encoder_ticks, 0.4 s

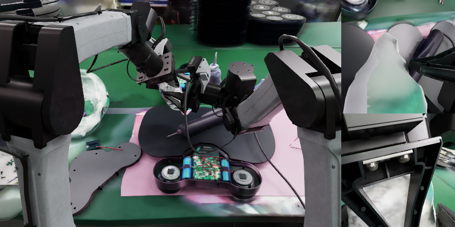R joints 15 120 58 67 -53 -13, 443 36 177, 37 93 6, 88 -37 29, 78. L joints -15 112 100 -49 21 -14, 452 42 167, 35 -45 -82, -18 -89 41, 32. Camera -116 13 541, 76 4 -64, 3 -100 -3
2214,3412,2708,2815,1444,1904,78,1883,3319,3184,1488,2282,1891,32

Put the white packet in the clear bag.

2212,3413,2710,2818,1439,1904,98,1885,3319,3182,1493,2280,1888,14
